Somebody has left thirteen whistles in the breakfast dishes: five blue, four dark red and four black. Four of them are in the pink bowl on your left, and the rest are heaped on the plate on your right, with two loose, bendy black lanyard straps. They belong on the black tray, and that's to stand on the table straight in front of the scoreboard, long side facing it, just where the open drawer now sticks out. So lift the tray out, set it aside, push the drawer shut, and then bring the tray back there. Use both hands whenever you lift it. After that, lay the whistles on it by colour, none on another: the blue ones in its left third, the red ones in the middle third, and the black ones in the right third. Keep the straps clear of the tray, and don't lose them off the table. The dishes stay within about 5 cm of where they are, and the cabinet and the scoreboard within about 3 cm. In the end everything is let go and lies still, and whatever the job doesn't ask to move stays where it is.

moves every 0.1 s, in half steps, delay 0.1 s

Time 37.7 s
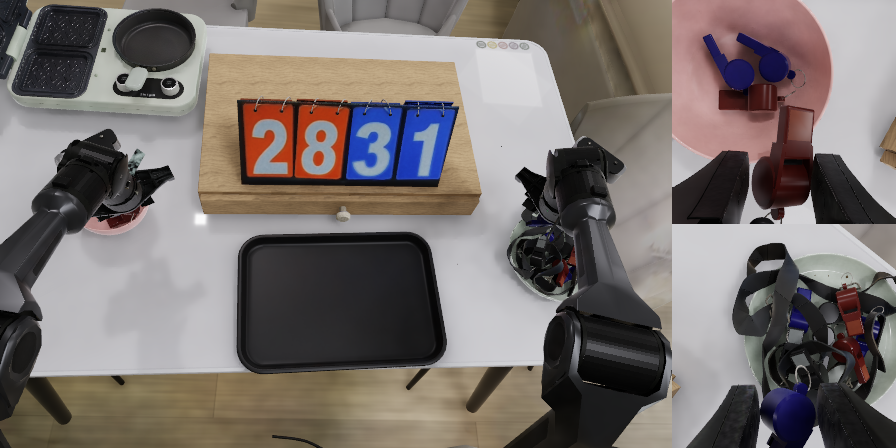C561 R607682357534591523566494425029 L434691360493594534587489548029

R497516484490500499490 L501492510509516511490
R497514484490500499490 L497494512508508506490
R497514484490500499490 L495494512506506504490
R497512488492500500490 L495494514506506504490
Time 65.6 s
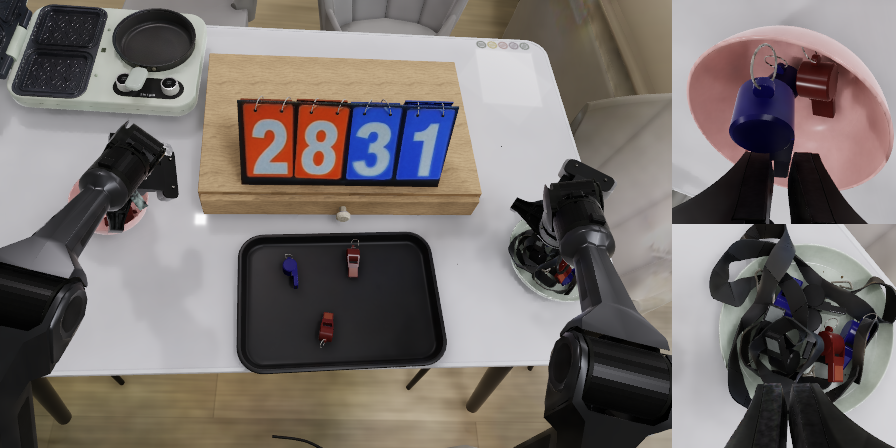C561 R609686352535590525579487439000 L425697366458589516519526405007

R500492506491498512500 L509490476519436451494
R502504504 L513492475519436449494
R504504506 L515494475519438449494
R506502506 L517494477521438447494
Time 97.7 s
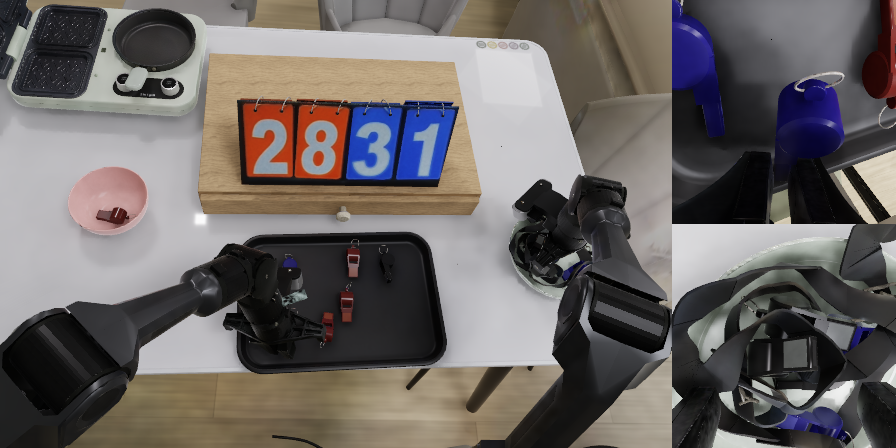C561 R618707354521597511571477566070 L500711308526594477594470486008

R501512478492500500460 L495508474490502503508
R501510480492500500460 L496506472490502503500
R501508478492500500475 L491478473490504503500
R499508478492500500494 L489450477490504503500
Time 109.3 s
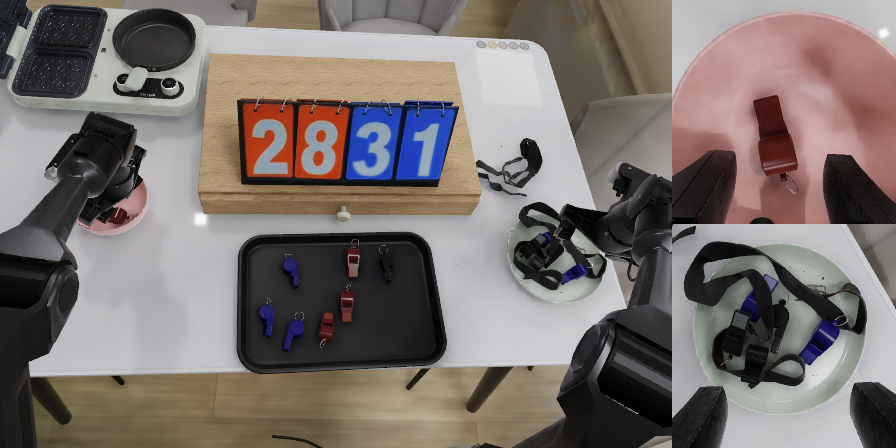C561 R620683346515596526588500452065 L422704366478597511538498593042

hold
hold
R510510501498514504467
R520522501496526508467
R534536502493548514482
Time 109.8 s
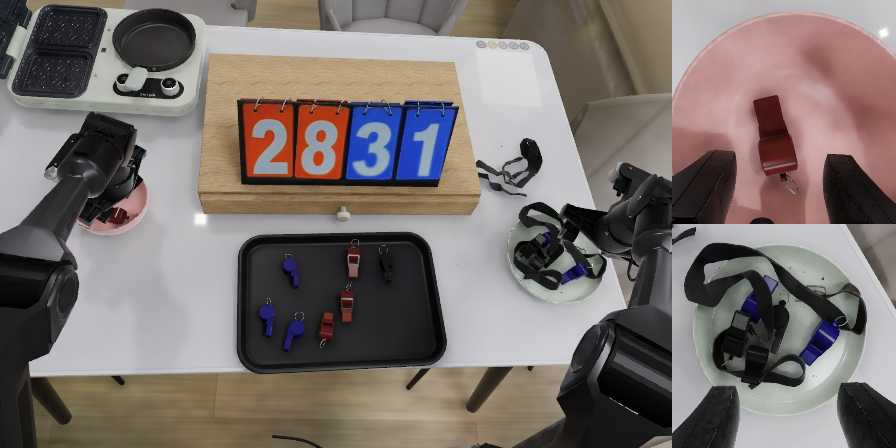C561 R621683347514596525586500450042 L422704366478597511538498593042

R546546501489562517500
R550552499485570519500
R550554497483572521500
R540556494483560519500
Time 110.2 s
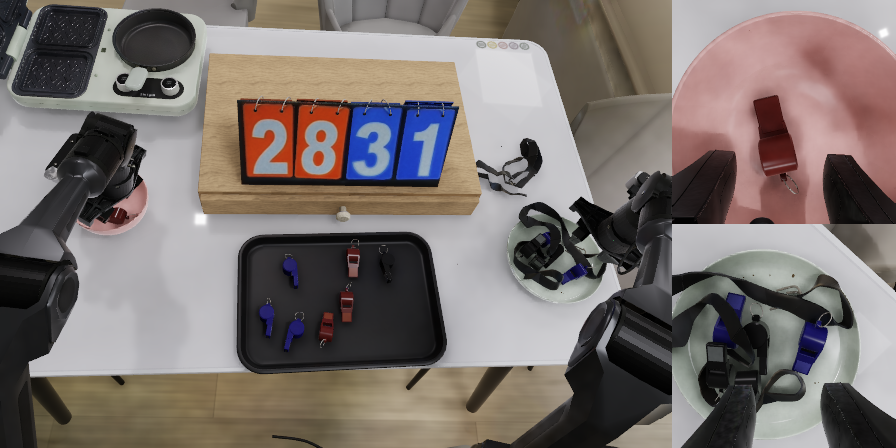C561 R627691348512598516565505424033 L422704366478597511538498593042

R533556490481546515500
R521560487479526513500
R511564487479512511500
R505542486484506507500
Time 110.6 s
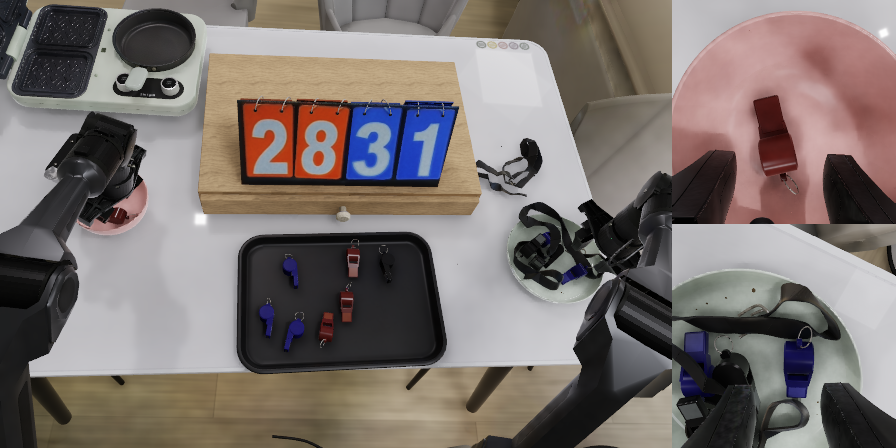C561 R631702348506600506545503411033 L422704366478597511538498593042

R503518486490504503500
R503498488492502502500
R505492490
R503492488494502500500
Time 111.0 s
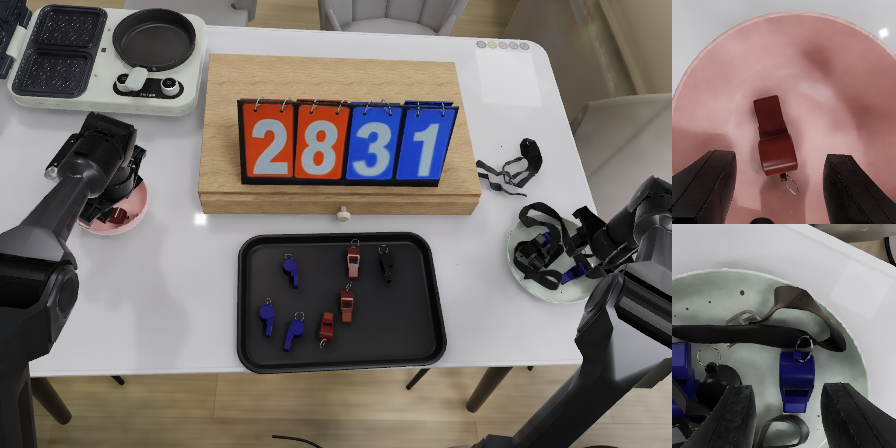C561 R632706348504600503545501411033 L422704366478597511538498593042

R501494486494502500500
R501496488
R501496490
R500496494
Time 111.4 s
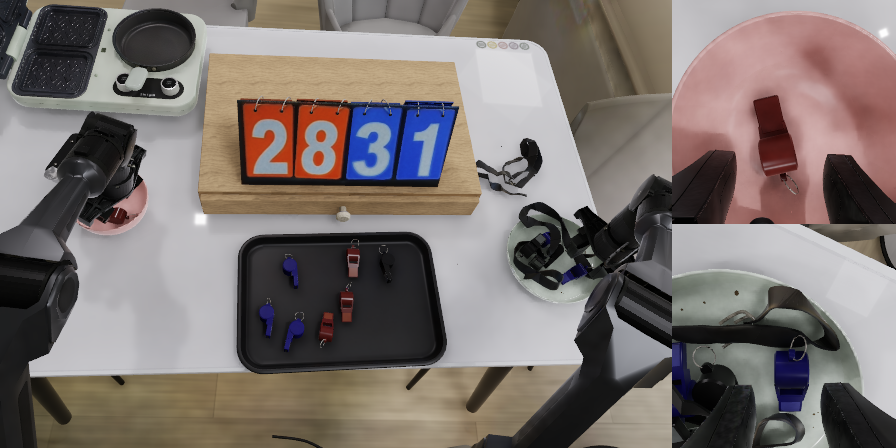C561 R632706347504600501544499410033 L422704366478597511538498593042

hold
hold
hold
hold
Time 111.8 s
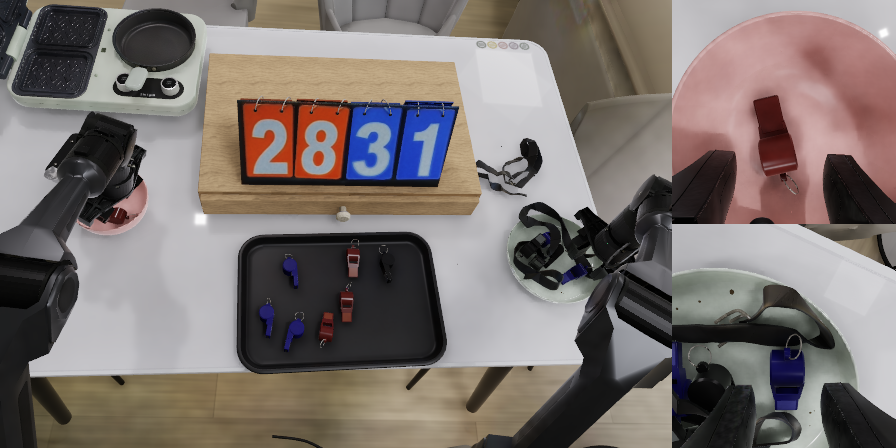C561 R632706346504600500544498410033 L422704366478597511538498593042

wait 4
R500512500 L498512502498500500500
R500524500 L496524502494500500500
R502534500 L494534504494500500500
R502540500 L494538506494498500500
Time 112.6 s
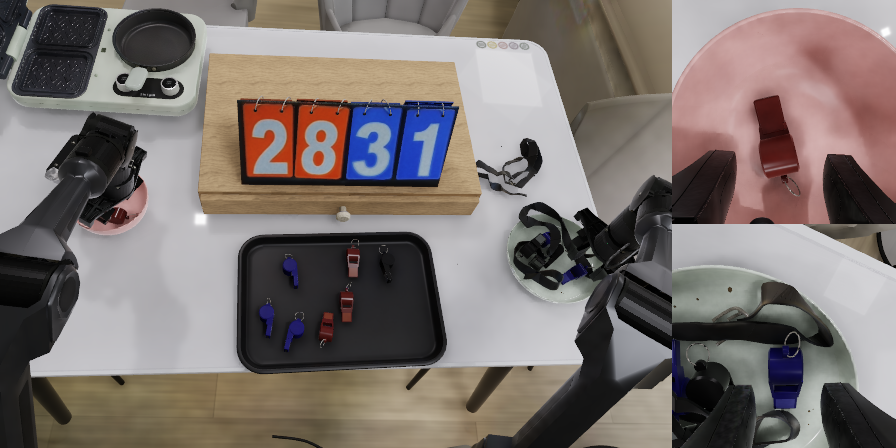C561 R632706346504600500544498410033 L422705366477597510538500592042

R504542502 L494534508
R504540502 L492530508
R504530502 L492518508
R502520502 L494510506
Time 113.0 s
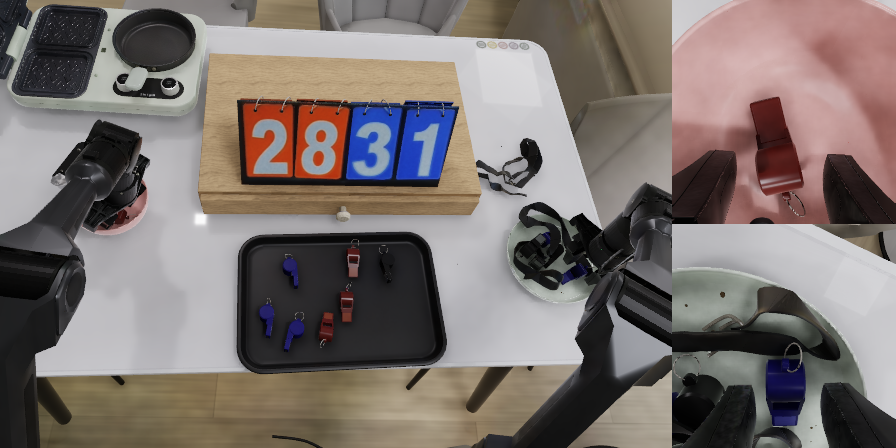C561 R632711346504600500544498410033 L422711366477597508539502592042

R502514502 L494508502
R502512502 L494506502
R500512502 L494506502
R500514502 L494506502
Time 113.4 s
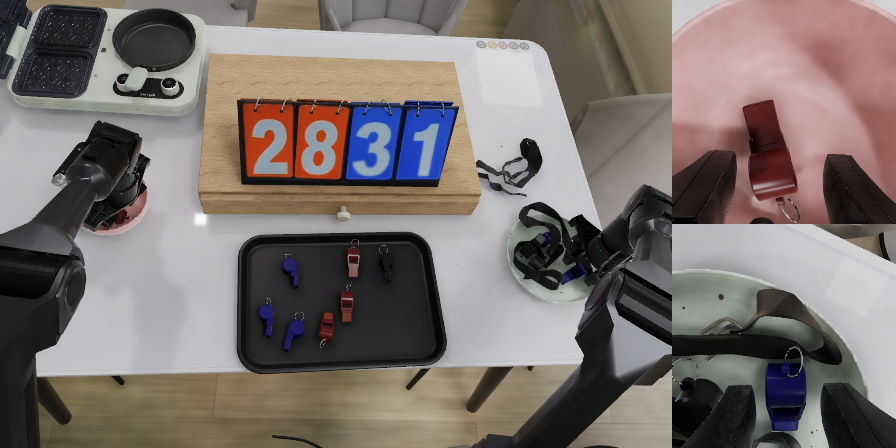C561 R632711346504600500544498410033 L422711366478597508539501592042

R500510500 L494504502
R500508500500500502467 L496500502500500500460
R500504500500500502467 L500498502500500500460
R500500500500500500480 L502498502500500500474
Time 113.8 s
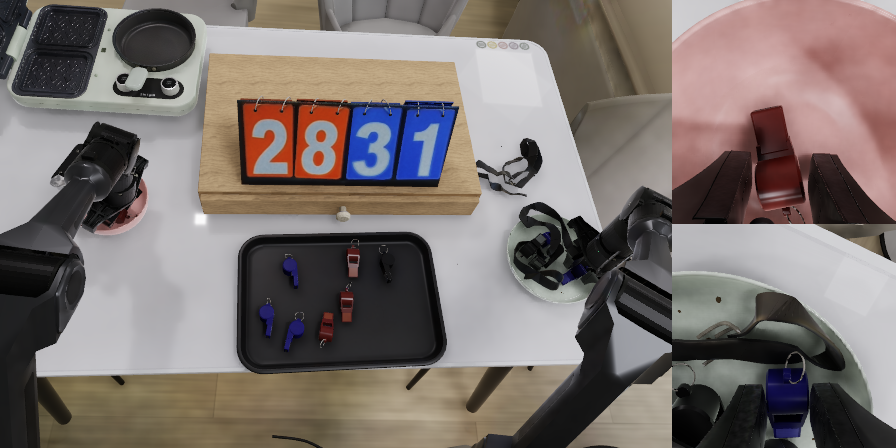C561 R632713346504600500544498410021 L421712366477597507538502592026

R500500500500500500480 L502498500500500500475
R500502500500500500480 L500498500500500500475
L500498498500500500475
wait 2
R500492500 L502492498
R498484500 L504484496
R498462500 L508464496502500500490
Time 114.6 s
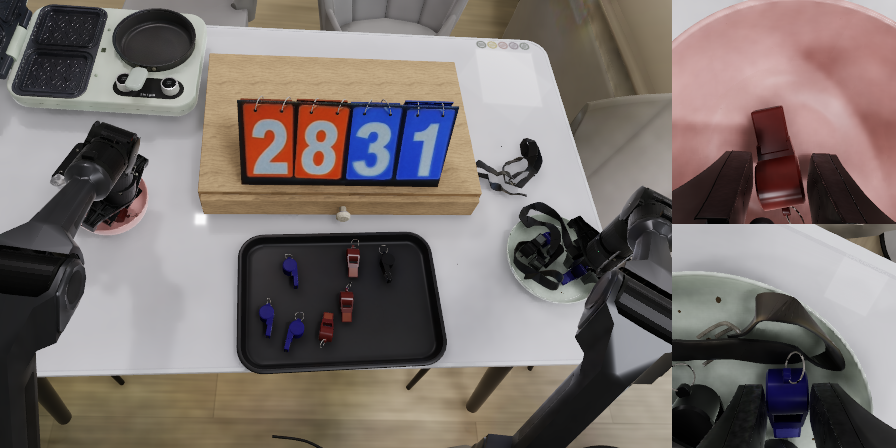C561 R632713346504600500544498410021 L421712367477597508538502592026

R498442502 L512446495506500500490
R490414505510498493490 L522422495516500499490
R483394509519498485490 L531410492522500499490
R449398519519486475490 L535430488520526503490
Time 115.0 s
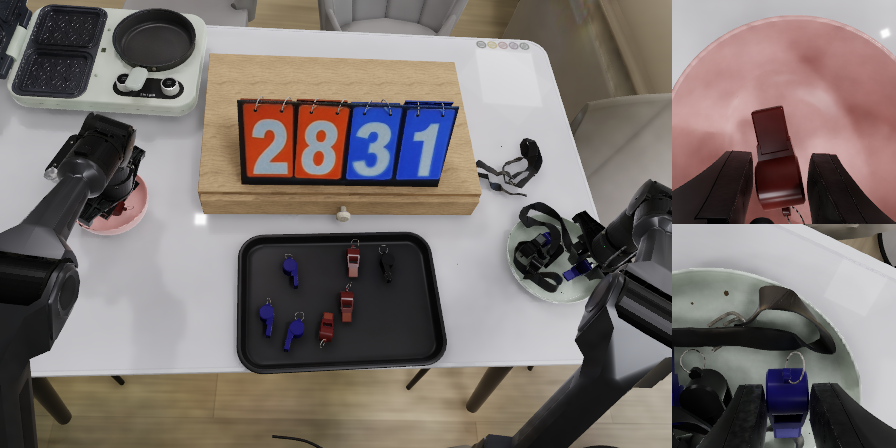C561 R632706346506600502544499410021 L422703366478597512537497593026

R414416525514474467490 L533456490516552509490
R392428536510466460490 L531474490513572513490
R388432538510466458490 L532480492511578515490
R406438535510470462490 L536478492513580513490
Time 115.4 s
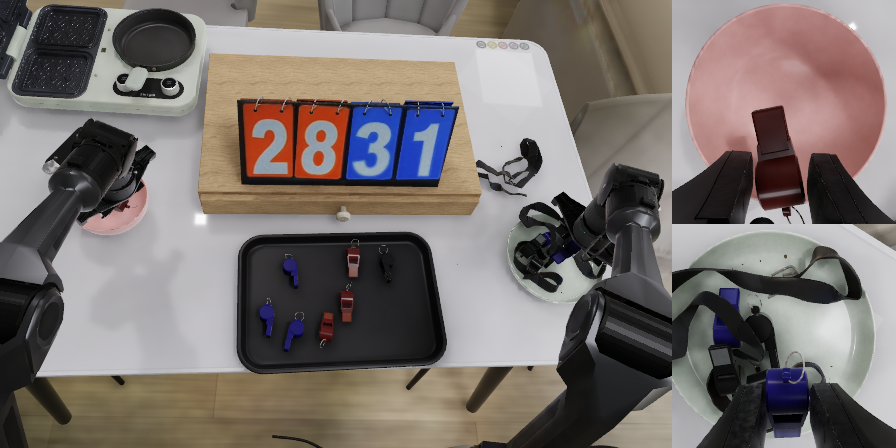C561 R618692349521597510555497417021 L427695363479595524560493580026

R422444530510474468490 L538476494513580513490
R459462520507484478490 L536480496513570511490
R485478511505492486490 L534484498512558509490
R502488506502498492490 L526492503508536502490
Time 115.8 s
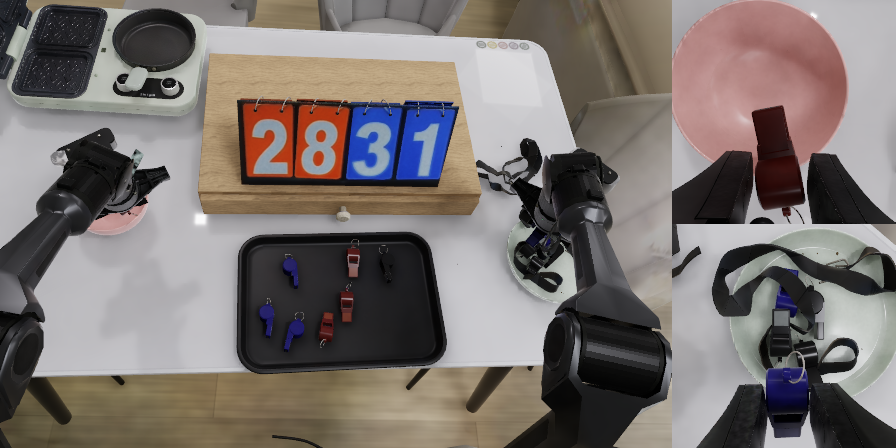C561 R606685353532593517565491424021 L431690361486592535587495549025

R504492504502498494490 L520498507506518500490
R504490504502498494490 L515500511506508496490
R504490506502496494490 L515502511506504496490
R504492504 L513502511506504496490
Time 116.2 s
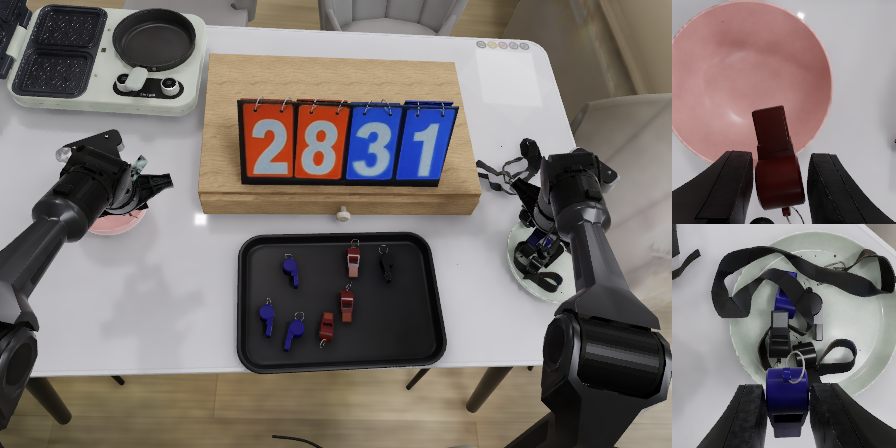C561 R606685353534593517565490424021 L432689360488592537592496540025

R502494504 L513502511506504496490
R500496504 L512502509504504496490
R500498504 L510502505
L506502502
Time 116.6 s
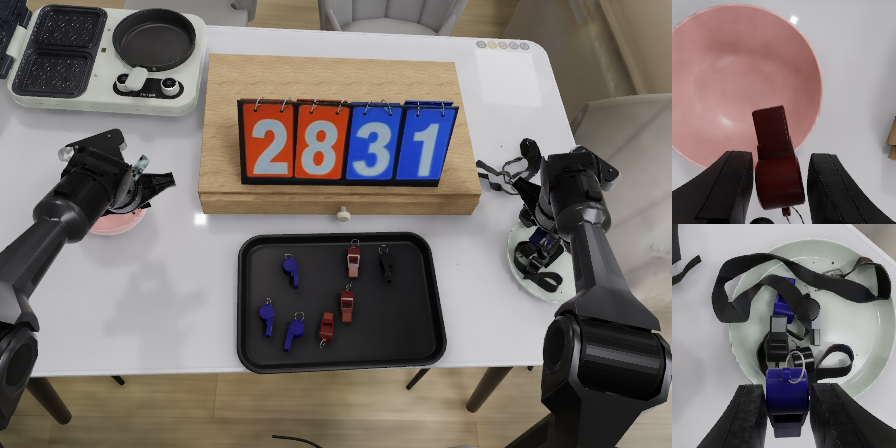C561 R606684354535592518565490425021 L434689361490591539592494538025

hold
hold
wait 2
R470504498500490498490
R440506495500480498490
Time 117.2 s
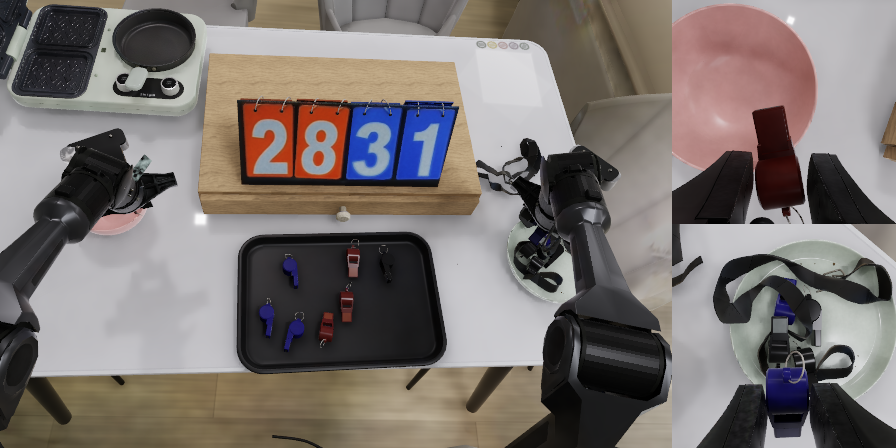C561 R606684354535592519566490425021 L434689361490591540592493538025

R390512490500466496490
R360514488500456494490
R339516485500448492490
R333518485500446492490
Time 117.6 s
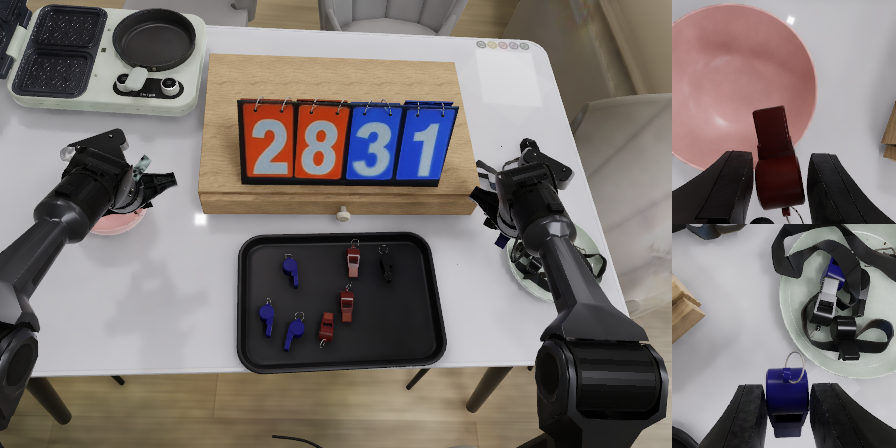C561 R587685353533591526580488441021 L434689361490591540592493538025

R329520483498444492490
R329520483498444492490
R329520481499444490490
R331522481499444490490
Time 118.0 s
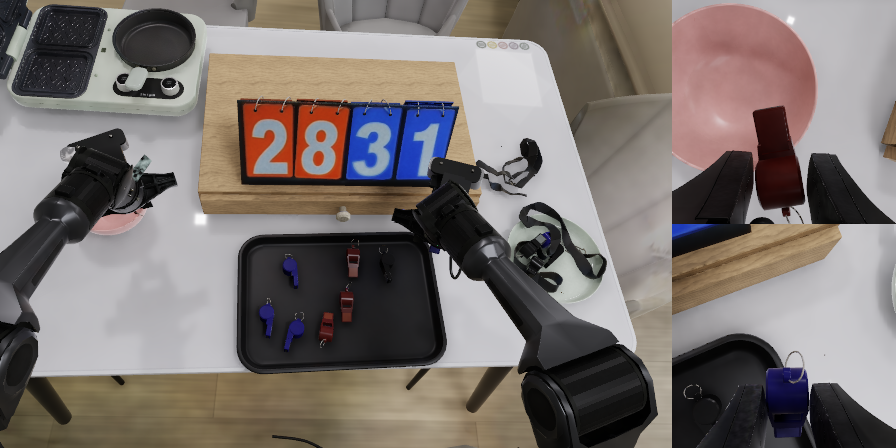C561 R557687350525589537595485471021 L434689361490591540592493538025

R331524481497444490490
R329522485499446490490
R326516489499444490490
R326514487499442488490
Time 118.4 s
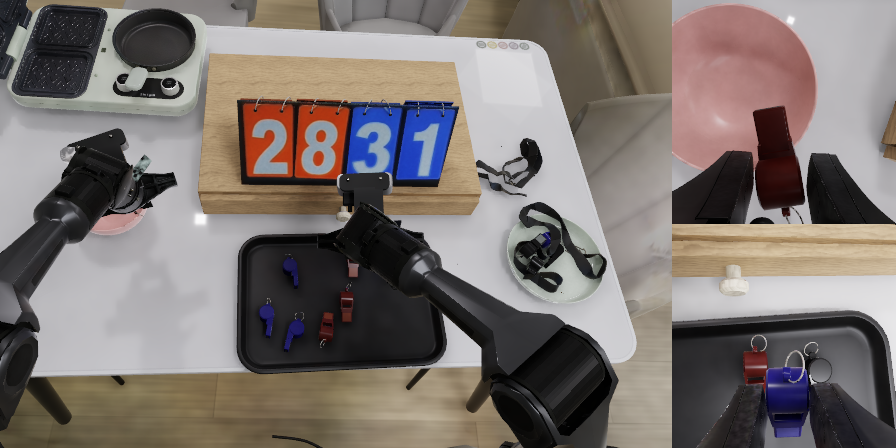C561 R528690347515589544598481503021 L434689361490591540592493538025

R332512487499442486490
R339510485499444486490 L500500500500498500478
R377526487499458488490 L500500500500498500478
R411544487498470492490 L500500500500500500479
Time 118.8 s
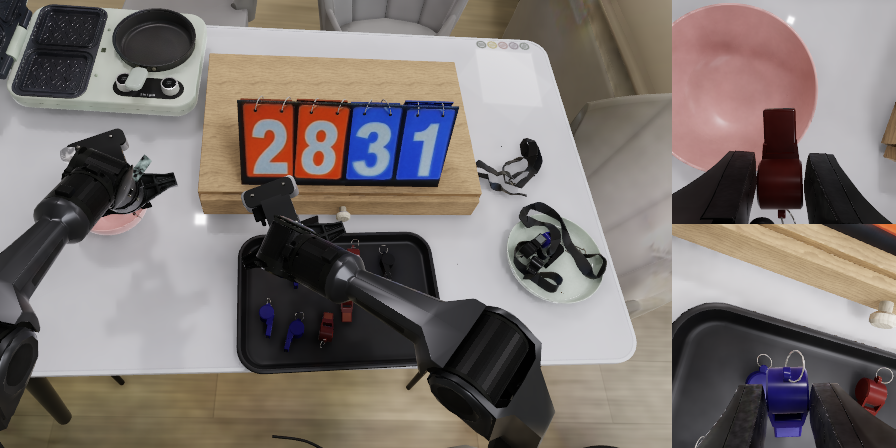C561 R498693346504588548590476536021 L434690361490591540592493538023

R456562492498486494490
R480568499500494498490
R494556502
R502546502
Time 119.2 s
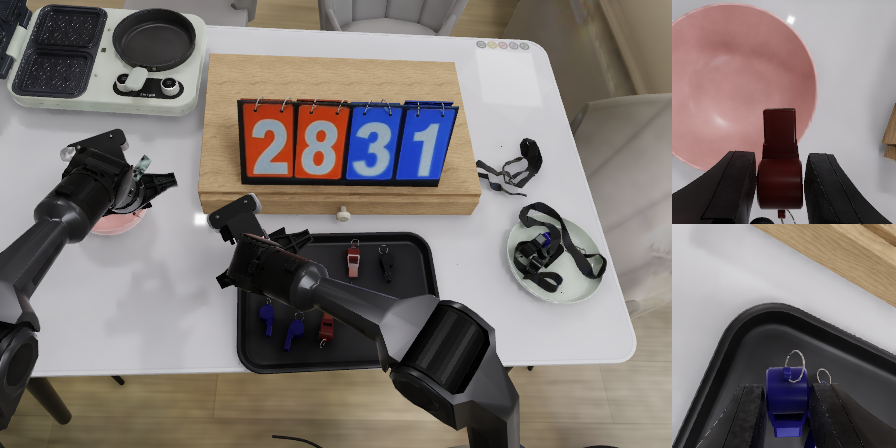C561 R490703344502588547585474545021 L434690361490591540592493538023

R504524500500502500514
R504508502500502500509
R506498502500502498506
R506496500
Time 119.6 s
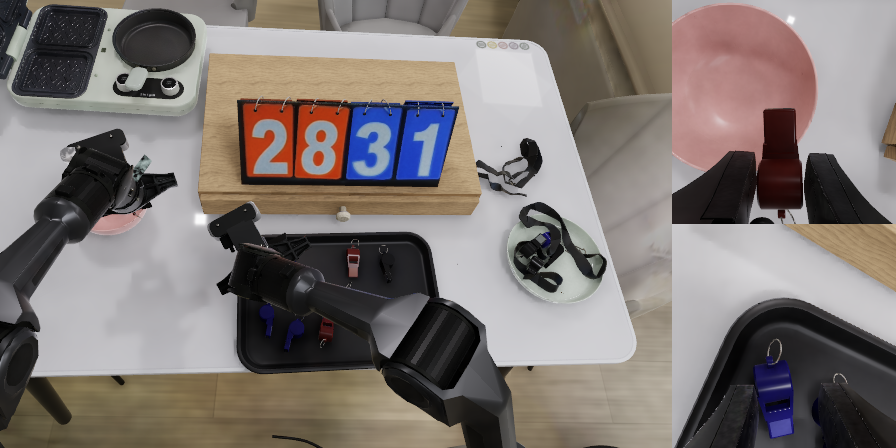C561 R489707344501588547585475546030 L434690361490591540592493538023

R508468494
R507440488
R527418485500506500500
R545406482500510502500
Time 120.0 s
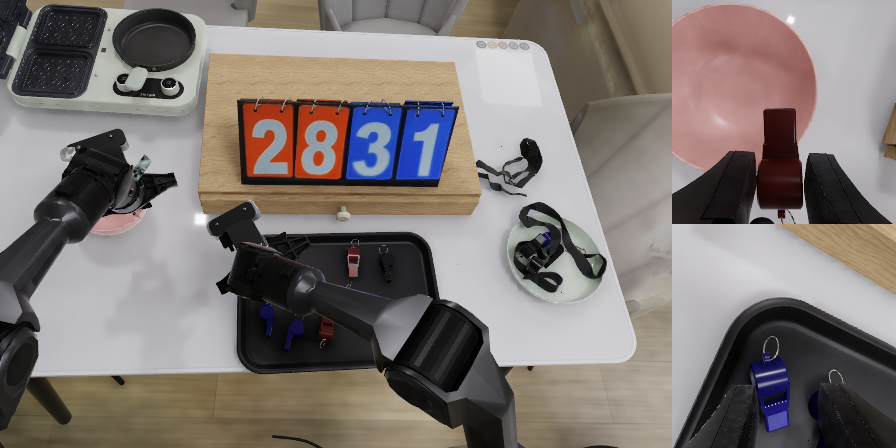C561 R490704344502588547585474546030 L434690361490591540592493538023

R597432491498522506504
R644466498494532506500
R678488506492540506507
R684494508493544510505
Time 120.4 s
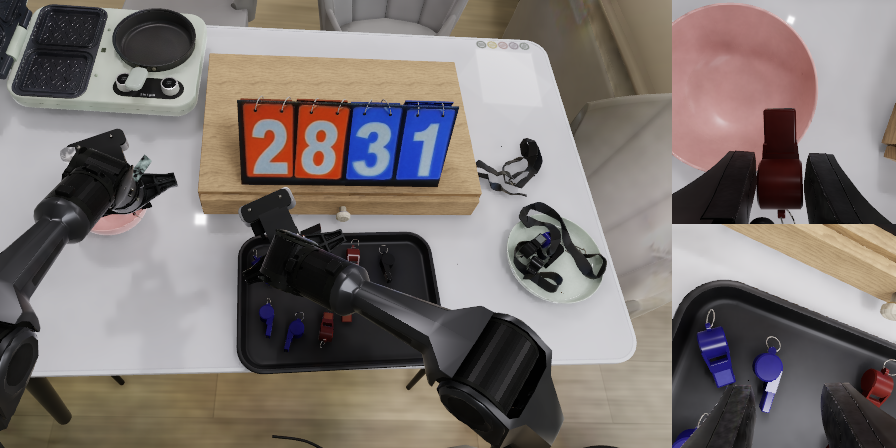C561 R505693342504588546590477537034 L434690361490591540592493538023

R680492506493542512506
R676492506493542512505
R674492505493540512507
R674494503493538512505
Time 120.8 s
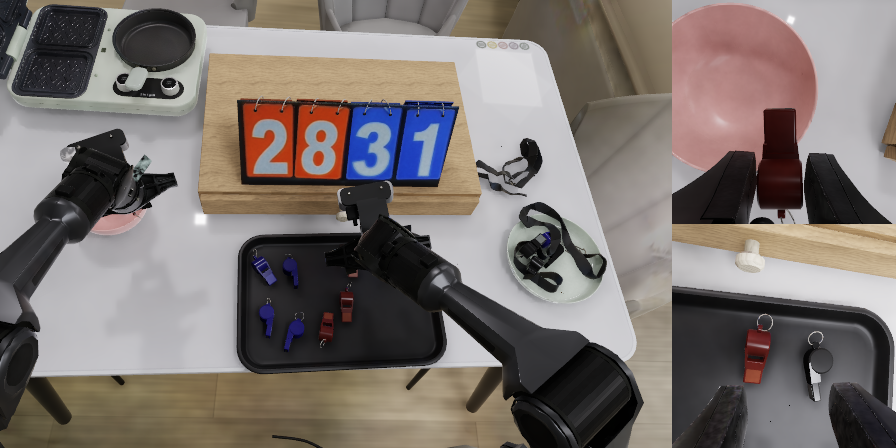C561 R536690344510590543598483513043 L434690361490591540592493538023

R674494503491538512506
R672494503491538512505
R668494503491536514506
R668494503491536514500
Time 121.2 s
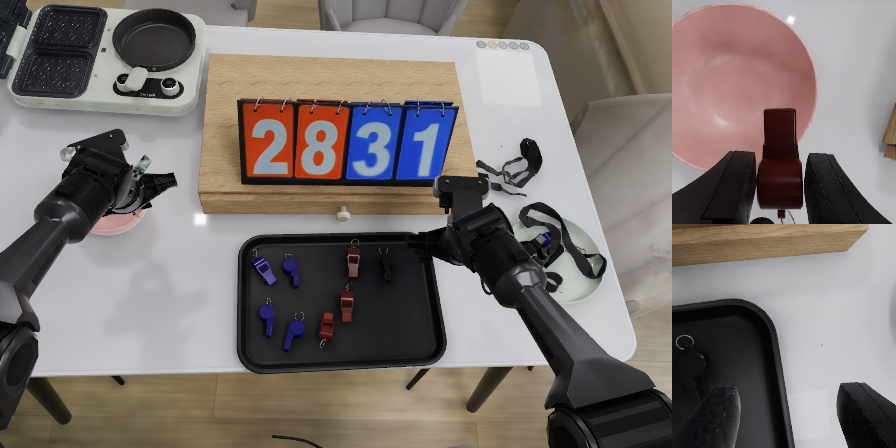C561 R567687345514592538599489490051 L434690361490591540592493538022

R666490507493536516507
R666486511495538516505
R662490513493536516506
R658492513493536516500
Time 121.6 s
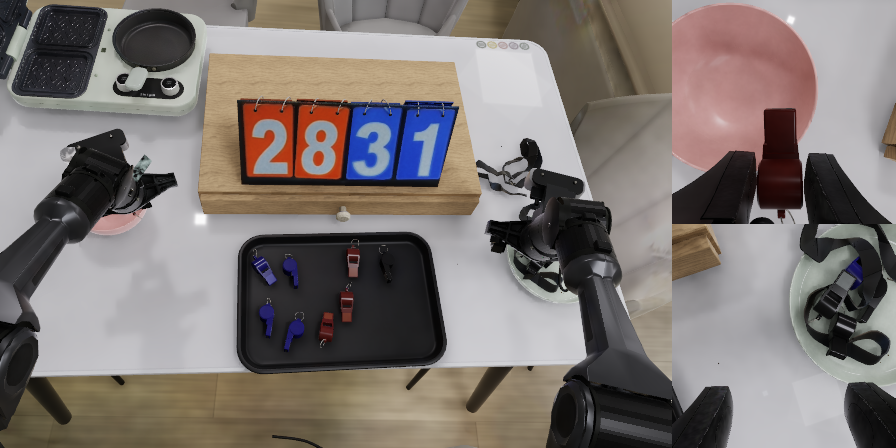C561 R597684345517593532595493469059 L434690361490591540592493538022

R629496513495530516500
R604498512497524516500
R554502509499514512500
R520504509501506510500
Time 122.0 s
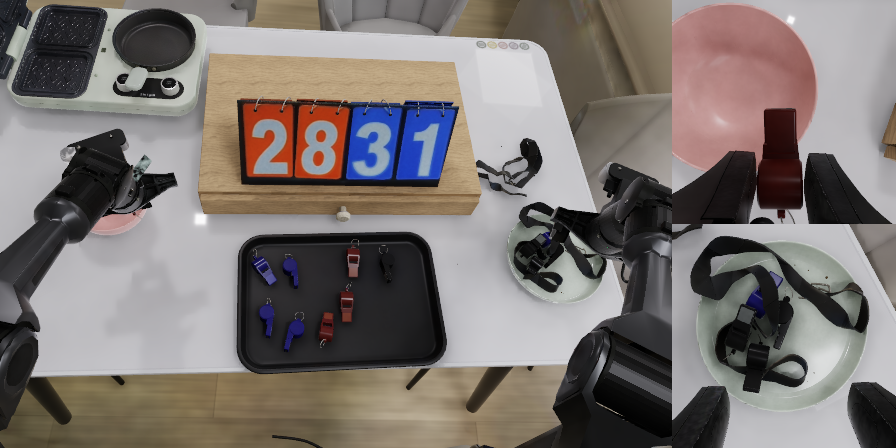C561 R619682346518595526589496454062 L434690361490591540592493538022

R498504508502502508500
R493502510504502508500
R494502508504502508500
R496502508504502508500
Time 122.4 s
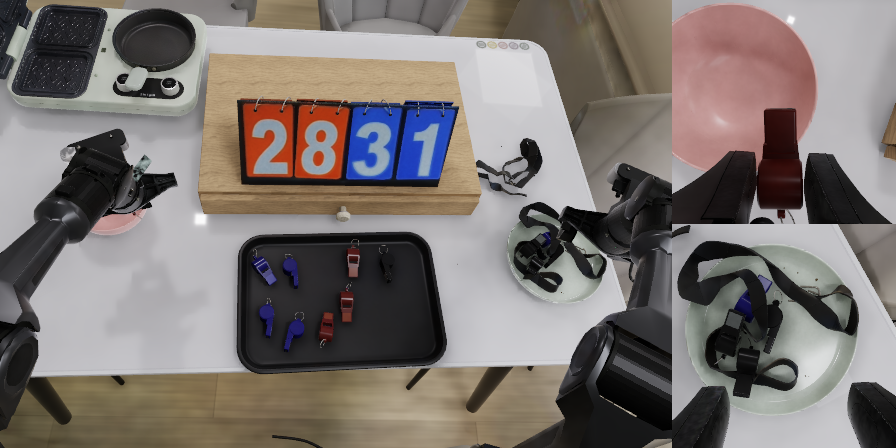C561 R621683346517595525588497453062 L434690361490591540592493538022

R496502506502502506500
R498502504
hold
hold
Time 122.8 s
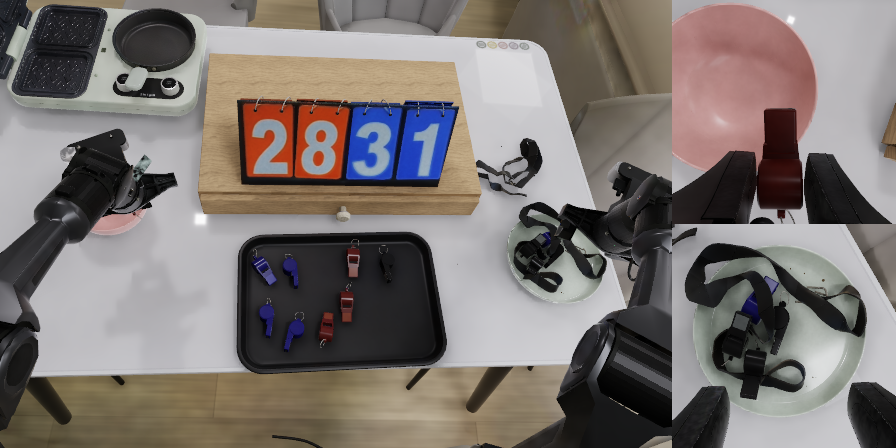C561 R620683347515595526588499452062 L434690361490591540592493538022

hold
hold
R486520497491506510473 L528502494500506502490
R472542494485510519473 L557506485498514504490
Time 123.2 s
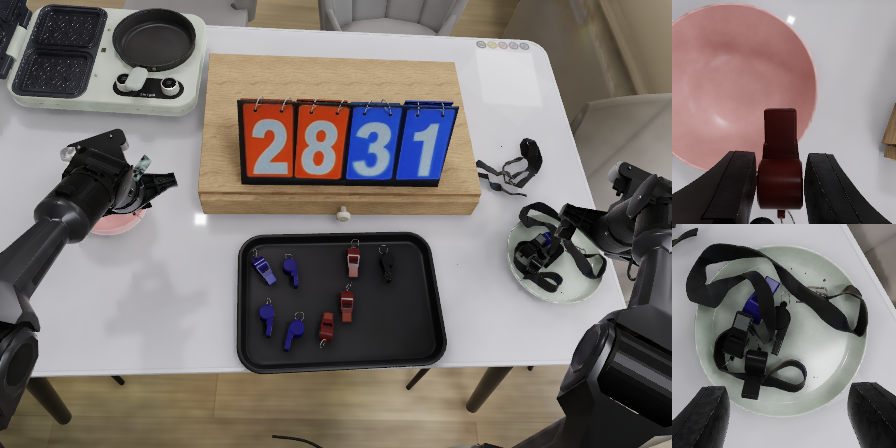C561 R620683347514596526588500452056 L435690361491591540592493537022

R453568489474518533487 L602510473496526506490
R437582489468522542500 L630512463494532508490
R443582489468518536500 L651512456491536510490
R455574488470512528500 L657514452489538511490
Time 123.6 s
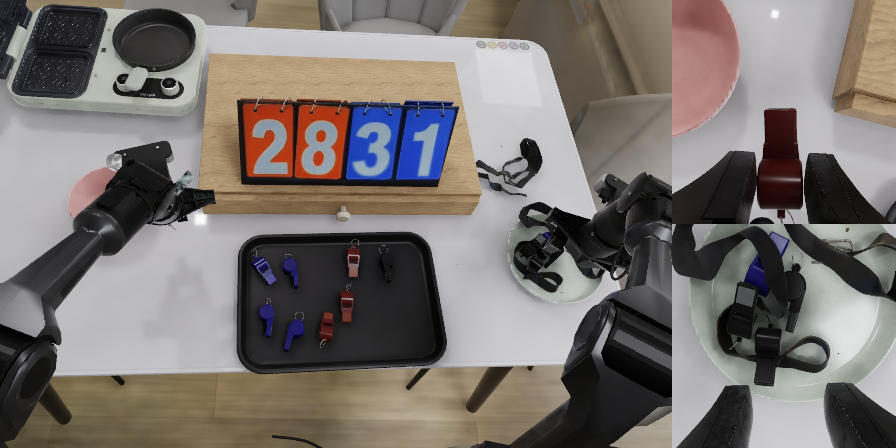C561 R615694345500599512582507443036 L453691357495592539597496522022

R471562488477506517500 L659510455489538511490
R479552489481502511500 L661506457491540512490
R481544489486500507500 L659504457491540512490
R482542491490500505500 L659502455491540512490
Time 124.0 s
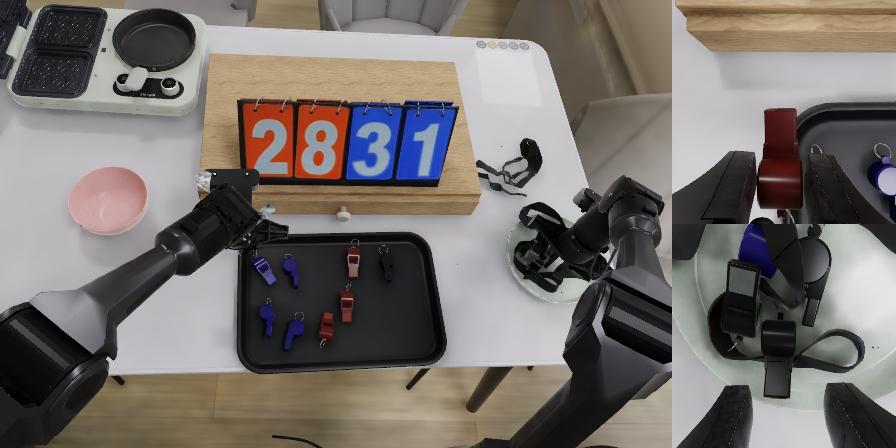C561 R611705345492600501579507439036 L481694350499594535600501498022

R484538493494500504500 L651500456491540512490
R484538493496500504500 L645500456491538512490
R483526489494500504500 L610518464491530510490
R483516485494500504500 L578534470494520508490
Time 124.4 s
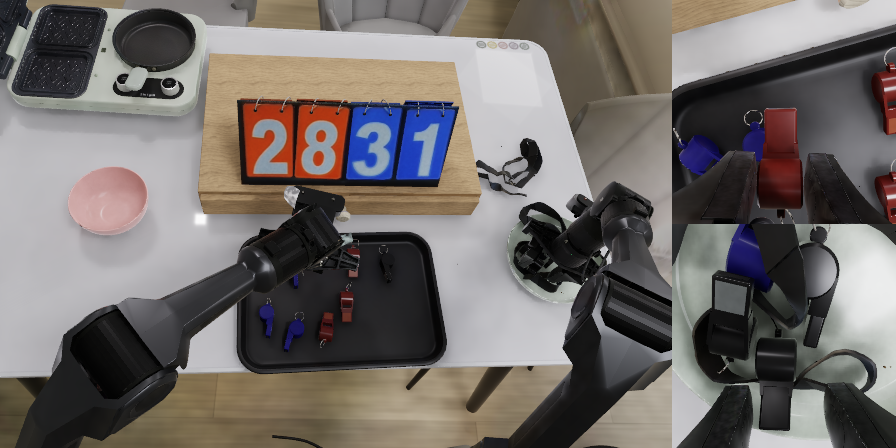C561 R612711345492600500579507439036 L509697343502595531596506474022

R481506485494500504500 L535550484496510506490
R483504485494498504500 L510554495
R483504485494498504464 L500542500
R483504485494500504464 L496530502
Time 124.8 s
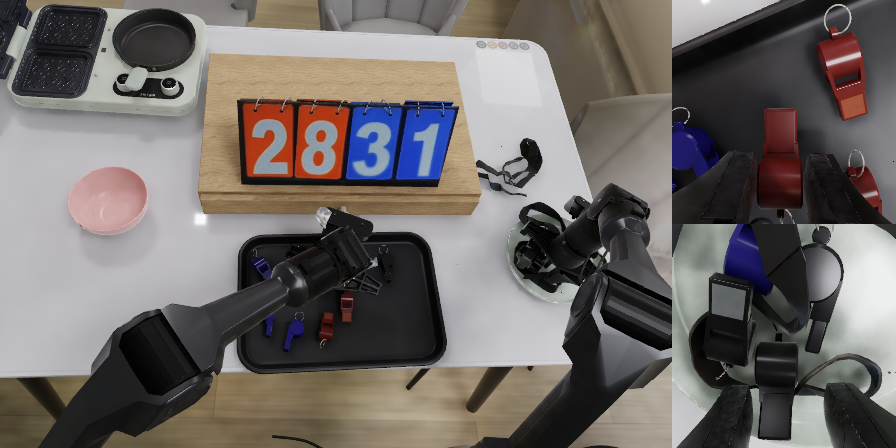C561 R612712345491600500579507439028 L516707340501596527594508467022

R485502485494500504479 L494510502502496498514
R489502487496500504484 L494494504504496498509
R491492489496500504484 L494484504502498500506
R495484490496500504484 L494482504
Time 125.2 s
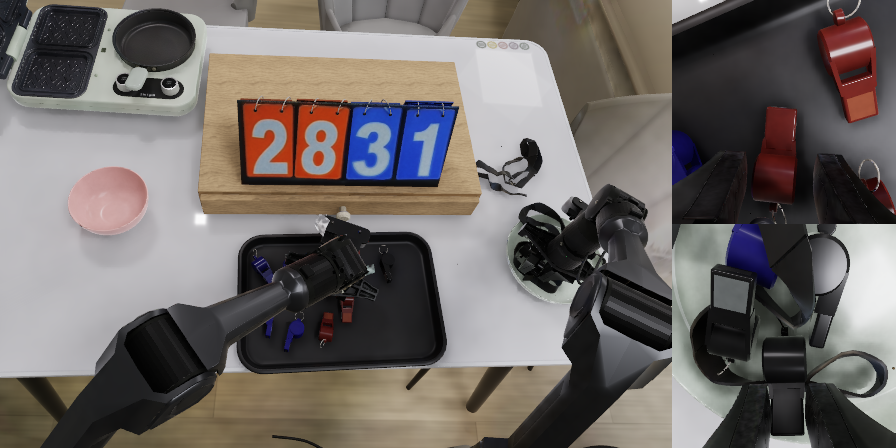C561 R610712345491600499579507439016 L516712340502596527594507467031

R498464492498500502490 L494454500
R504444498504500498490 L492426496
R505420510517500491490 L485404489502496500500
R509402521527500485490 L477390483
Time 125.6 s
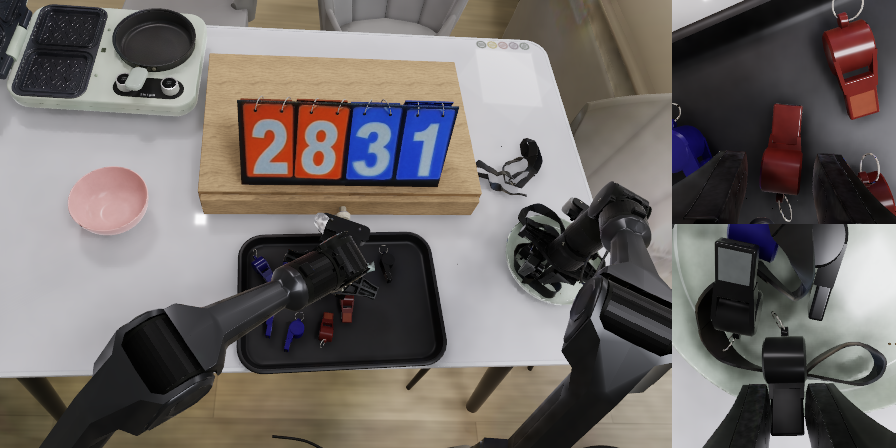C561 R609708342489599497579507439016 L515708340501596527594509468031

R502394536532500464490 L436404468504490496505
R494394546533500444490 L396426458504484494505
R491408552529500440490 L362444454504476494509
R499418552529500444490 L350450460506472492506
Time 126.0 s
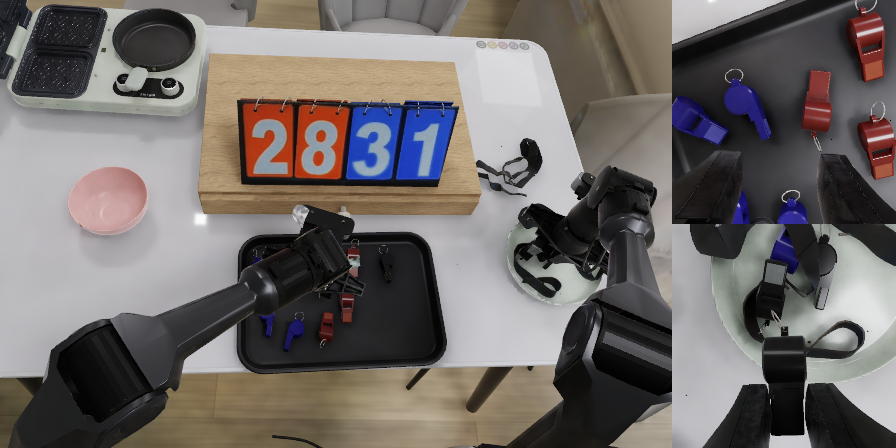C561 R606691346508599510580500441016 L505694333502596529596507472037

R510446537520502461490 L344448463508472492508
R517468525515502477490 L344446461508472494506
R519482519511500487490 L344446459506474494509
R519486519509498490490 L344448457506474496506
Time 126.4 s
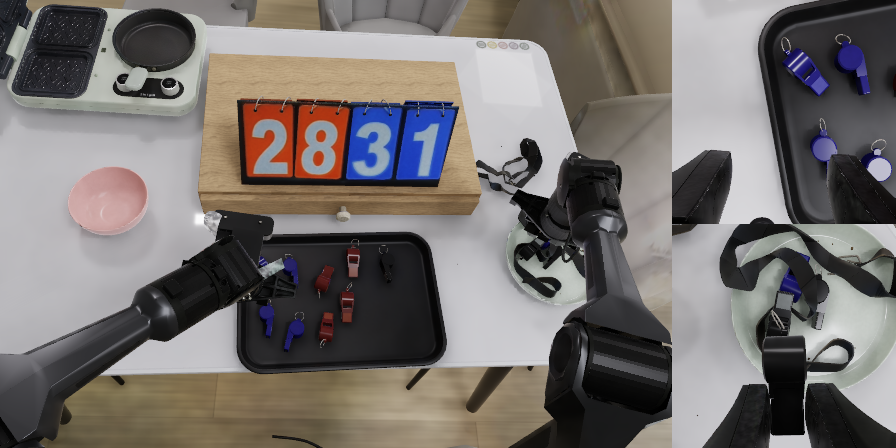C561 R605685349525595516579490439016 L479683326502594534599503487048

R519486521509496490490 L350454460504476496508
R519486521509496490490 L356460458500476498505
R515486519508498492490 L380474461498480500505
R511488515506498494490 L402486467496484500500
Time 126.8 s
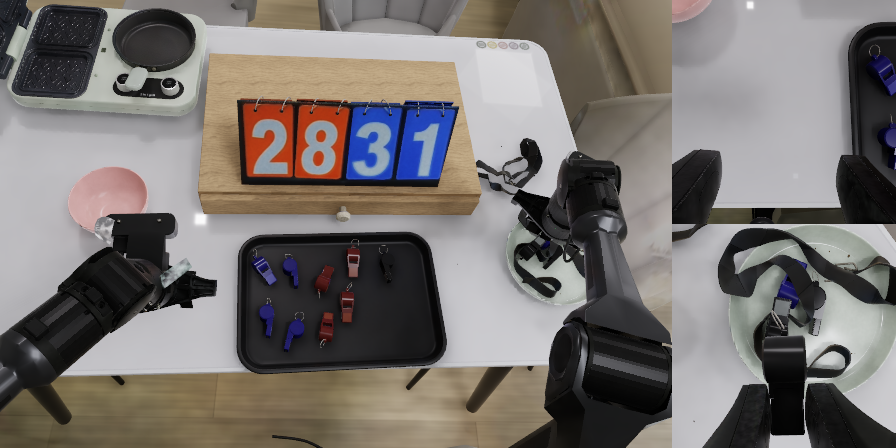C561 R606684350527595518579489440016 L454671320501592540600498502057

R507492510 L445502481492492502500
R504494506 L476514493490498503500
R502498504 L494520500490500503500
L498520502492500504500
